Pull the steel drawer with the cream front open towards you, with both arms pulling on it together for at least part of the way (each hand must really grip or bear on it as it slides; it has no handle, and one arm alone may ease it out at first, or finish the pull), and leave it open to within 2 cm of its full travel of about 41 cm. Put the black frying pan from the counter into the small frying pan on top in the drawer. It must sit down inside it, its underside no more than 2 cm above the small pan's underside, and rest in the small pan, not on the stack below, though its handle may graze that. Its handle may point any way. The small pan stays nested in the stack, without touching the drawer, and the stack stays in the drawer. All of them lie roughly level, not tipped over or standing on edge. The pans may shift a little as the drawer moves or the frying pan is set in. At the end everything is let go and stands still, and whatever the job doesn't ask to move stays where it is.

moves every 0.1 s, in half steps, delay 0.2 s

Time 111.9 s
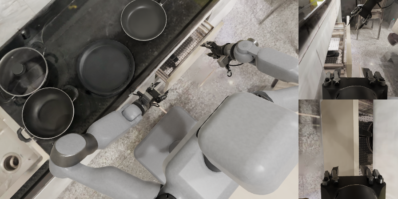C579 R574810376462584538438446557058e666704296 L520803324554561558573500432057e433691238

R486486511494500491500 L504508510e499518499
R486486511493500493500 L503506509e499518496
R489488508492500491500 L501506507
R486486514493498493500 L501506507
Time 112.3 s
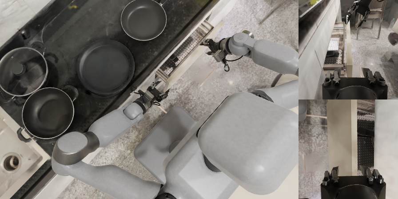C579 R574809377470590530433457561058e663703305 L522804325555561558573500431057e434694239

R487488510492498491500 L504508507
R489488511494500491500 L504506507
R486486511492500491500 L500504506
R487486510486500486500 L499502504
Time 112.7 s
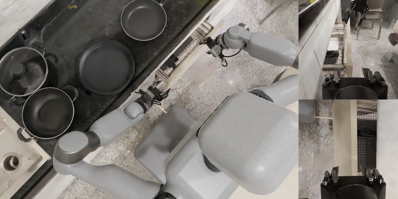C579 R573808377477595523430468564058e660701314 L523806326555561558573500431057e434695240

R484484518487500484500
R484484515489498486500
R487486513487498484500
R489490511490500490500
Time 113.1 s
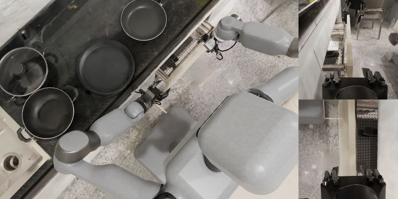C579 R572807377489599512427483567058e654698325 L523806327555561558573500432057e434696240

R490490513494500494500
R493494507492500491500
R489492508
R491494508
